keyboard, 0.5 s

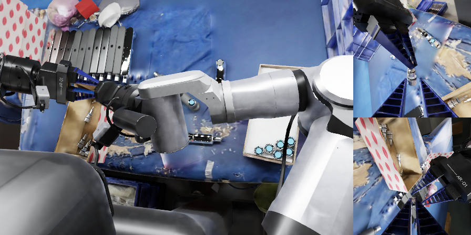R -356 534 195, -80 54 26, -45 -82 35, 10. L -379 544 220, 84 53 -14, -48 59 -64, 27. Camera 707, -28 93 22, 96 29 0

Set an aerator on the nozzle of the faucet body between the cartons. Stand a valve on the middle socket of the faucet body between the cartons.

R> x10 L> a40 s35 i5 e6 j6 x1
